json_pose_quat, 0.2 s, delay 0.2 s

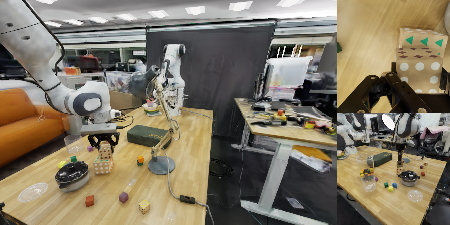R 561 74 103, -1 0 -100, -66 75 1, 54. Camera 200 -494 515, 82 47 -32, 50 -86 2
{"arm": {"position": [0.561, 0.074, 0.103], "rotation": [0.003, 0.353, -0.936, -0.003], "gripper": 0.054}}

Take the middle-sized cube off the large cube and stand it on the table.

{"arm": {"position": [0.531, 0.043, 0.138], "rotation": [0.003, 0.332, -0.943, -0.003], "gripper": 0.015}}
